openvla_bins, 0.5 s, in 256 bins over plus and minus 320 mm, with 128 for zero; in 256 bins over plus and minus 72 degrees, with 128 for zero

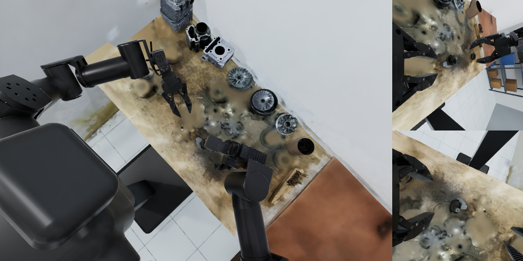R 105 111 793, -22 13 97, 39 -90 21, 81. L -53 -80 804, 34 78 53, -91 42 -4, 39. Camera 912, 1 -18 -98

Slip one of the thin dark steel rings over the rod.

156 172 128 118 152 180 205 128 128 128 128 128 128 98
